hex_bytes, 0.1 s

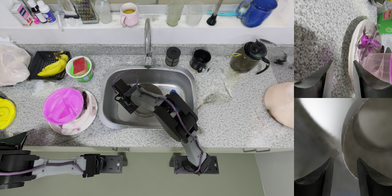R -85 830 293, -19 96 20, 70 -1 72, 35. L -596 733 121, -16 39 91, 48 -77 42, 28. Camera 978, -1 92 40, 100 1 0

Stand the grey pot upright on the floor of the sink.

7F37C671D7FF80280B98F800800800800800800A98
